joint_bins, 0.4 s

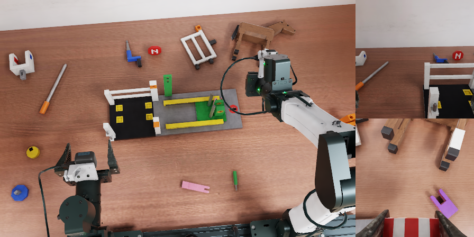R joints 3 103 56 0 3 4, 455 -227 89, 67 -1 -74, -2 -100 0, 39. L joints 4 1 0 -5 2 3, 243 260 187, 99 3 -10, 3 -100 -4, 96. Camera 49 61 910, 33 -4 -94, -8 -100 1

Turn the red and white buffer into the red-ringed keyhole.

155 102 98 132 140 140 69 128 128 128 128 128 128 254
